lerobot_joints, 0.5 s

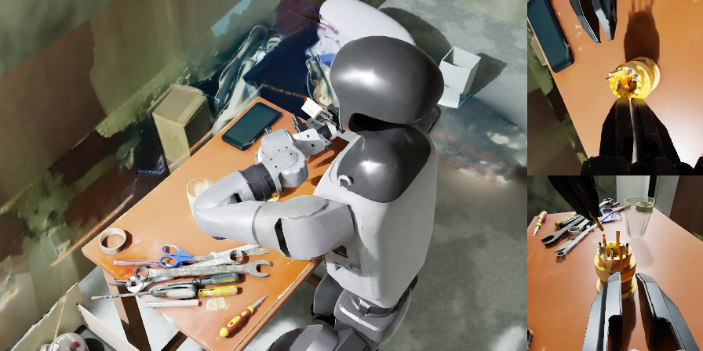R joints -29 -53 60 43 70 -44 71, 247 -138 72, 25 95 -21, 97 -25 -2, 12. L joints -73 18 -77 -31 23 85 -62, 230 -66 106, 34 -35 -87, -80 38 -46, 3. Camera -278 606 1049, 41 -52 -75, -79 -61 -1
{"right_j1.pos": -29.5, "right_j2.pos": -52.7, "right_j3.pos": 59.7, "right_j4.pos": 43.4, "right_j5.pos": 69.8, "right_j6.pos": -43.7, "right_j7.pos": 70.8, "right_grip.pos": 15, "left_j1.pos": -73.1, "left_j2.pos": 17.5, "left_j3.pos": -77.4, "left_j4.pos": -31.3, "left_j5.pos": 23.2, "left_j6.pos": 84.7, "left_j7.pos": -62.4, "left_grip.pos": 3}

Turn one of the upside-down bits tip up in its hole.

{"right_j1.pos": -29.5, "right_j2.pos": -52.7, "right_j3.pos": 59.7, "right_j4.pos": 43.4, "right_j5.pos": 69.8, "right_j6.pos": -43.7, "right_j7.pos": 70.8, "right_grip.pos": 14, "left_j1.pos": -71.4, "left_j2.pos": 16.7, "left_j3.pos": -78.4, "left_j4.pos": -30.5, "left_j5.pos": 24.0, "left_j6.pos": 84.4, "left_j7.pos": -61.0, "left_grip.pos": 0}
